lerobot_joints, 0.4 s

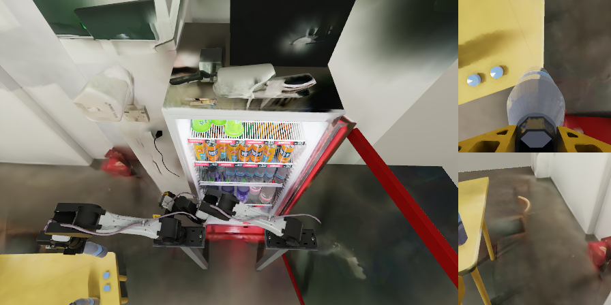R joints 72 176 101 62 -8 -2, 172 386 337, 16 96 -21, 99 -16 1, 94. L joints 93 149 91 -16 1 0, -18 721 317, 0 27 -96, 100 3 1, 23. Camera -196 24 1419, 55 1 -84, 2 -100 0
{"right_j1.pos": 72.5, "right_j2.pos": 175.8, "right_j3.pos": 101.1, "right_j4.pos": 62.4, "right_j5.pos": -8.1, "right_j6.pos": -2.3, "right_grip.pos": 100, "left_j1.pos": 92.5, "left_j2.pos": 149.0, "left_j3.pos": 91.0, "left_j4.pos": -16.3, "left_j5.pos": 1.3, "left_j6.pos": 0.2, "left_grip.pos": 25}

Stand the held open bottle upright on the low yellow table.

{"right_j1.pos": 72.5, "right_j2.pos": 175.8, "right_j3.pos": 101.1, "right_j4.pos": 62.4, "right_j5.pos": -8.1, "right_j6.pos": -2.3, "right_grip.pos": 100, "left_j1.pos": 96.5, "left_j2.pos": 161.0, "left_j3.pos": 110.6, "left_j4.pos": -23.0, "left_j5.pos": 0.2, "left_j6.pos": -0.3, "left_grip.pos": 0}
